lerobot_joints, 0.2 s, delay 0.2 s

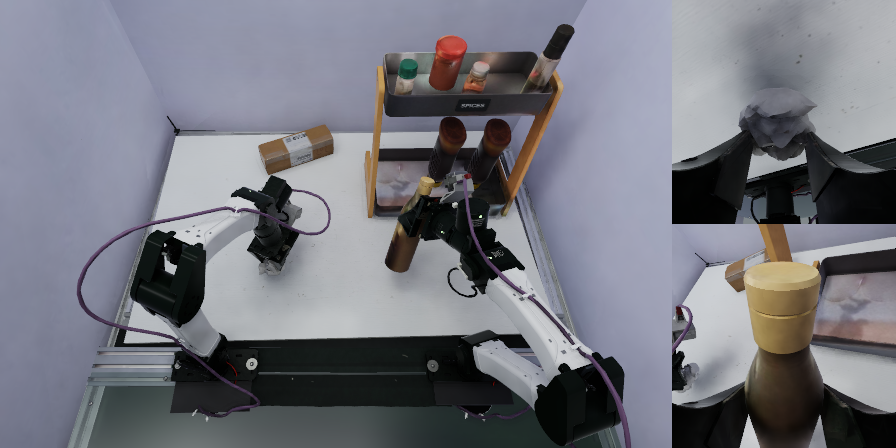R joints 16 56 40 -8 -12 20, 307 -166 200, 82 44 -37, 30 -88 -37, 58. L joints -25 96 66 -54 4 2, 251 182 60, 8 -10 -99, -43 -90 6, 49. Camera -161 19 949, 51 0 -86, 0 -100 0
{"right_j1.pos": 16.3, "right_j2.pos": 56.3, "right_j3.pos": 40.3, "right_j4.pos": -7.6, "right_j5.pos": -11.6, "right_j6.pos": 19.5, "right_grip.pos": 61, "left_j1.pos": -25.4, "left_j2.pos": 96.2, "left_j3.pos": 65.7, "left_j4.pos": -54.1, "left_j5.pos": 4.4, "left_j6.pos": 1.5, "left_grip.pos": 51}

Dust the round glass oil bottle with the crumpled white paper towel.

{"right_j1.pos": 14.8, "right_j2.pos": 55.7, "right_j3.pos": 35.5, "right_j4.pos": 10.4, "right_j5.pos": -5.2, "right_j6.pos": 10.6, "right_grip.pos": 20, "left_j1.pos": -23.5, "left_j2.pos": 97.3, "left_j3.pos": 63.6, "left_j4.pos": -48.5, "left_j5.pos": 1.1, "left_j6.pos": 1.2, "left_grip.pos": 6}
